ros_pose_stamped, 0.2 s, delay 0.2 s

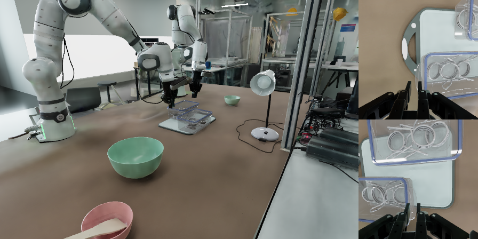R 360 -39 109, 0 21 -98, -2 -98 -21, 17. L 361 211 113, 0 -21 -98, -2 -98 21, 16. Camera 1078 -961 465, -55 76 -36, 81 58 -1
right_pose: {position: {x: 0.3596, y: -0.0391, z: 0.1090}, orientation: {x: -0.994, y: 0.011, z: 0.000, w: 0.105}}
right_gripper: {position: 0.0174}
left_pose: {position: {x: 0.3607, y: 0.2114, z: 0.1134}, orientation: {x: 0.994, y: -0.010, z: -0.001, w: 0.106}}
left_gripper: {position: 0.0164}

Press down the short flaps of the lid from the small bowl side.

right_pose: {position: {x: 0.3583, y: -0.0418, z: 0.1108}, orientation: {x: -0.995, y: 0.009, z: -0.001, w: 0.104}}
right_gripper: {position: 0.0171}
left_pose: {position: {x: 0.3626, y: 0.2105, z: 0.1133}, orientation: {x: 0.994, y: -0.010, z: -0.001, w: 0.106}}
left_gripper: {position: 0.0171}
